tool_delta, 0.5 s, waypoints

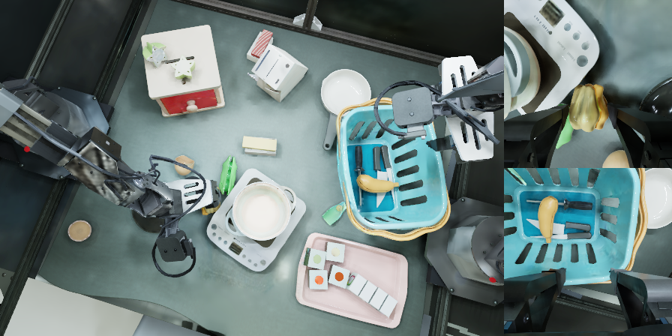R 312 526 197, -1 100 8, -9 -9 99, 46. L -93 685 91, 41 91 2, -90 41 -13, 47. Camera 719, 1 97 23, 100 -1 0

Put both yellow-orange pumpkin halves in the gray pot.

R500500500500500500501 L495482449500500500457
